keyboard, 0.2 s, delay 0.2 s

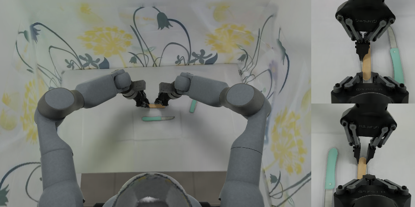R 18 1214 556, -44 89 11, -2 -13 99, 0. L -17 1219 543, 43 90 2, 0 2 -100, 19. Camera 1237, 2 91 41, 100 -2 0

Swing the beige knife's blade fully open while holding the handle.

R> d1 f3 w1 L> x19
